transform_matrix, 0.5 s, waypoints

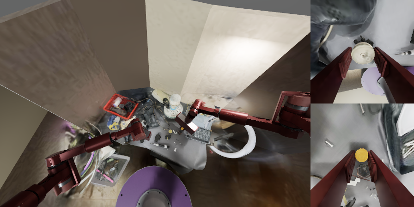R 542 -232 15, 0 -1 -100, -72 -69 0, 21. L 469 102 37, -1 0 -100, -37 -93 0, 38. Base. Camera 263 -2 866, 52 0 -85, 0 -100 1
right matrix: 0.690 -0.724 0.003 0.542 -0.723 -0.690 -0.010 -0.232 0.010 0.005 -1.000 0.015; gripper: 0.021
left matrix: 0.930 -0.367 -0.007 0.469 -0.367 -0.930 0.002 0.102 -0.007 0.001 -1.000 0.037; gripper: 0.038
base: 0.000 0.000 0.000

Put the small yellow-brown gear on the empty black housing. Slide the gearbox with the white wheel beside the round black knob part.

right matrix: 0.694 -0.720 0.005 0.537 -0.720 -0.694 -0.010 -0.231 0.011 0.003 -1.000 0.024; gripper: 0.010
left matrix: 0.928 -0.373 -0.003 0.468 -0.373 -0.928 0.004 0.101 -0.004 -0.003 -1.000 0.040; gripper: 0.027
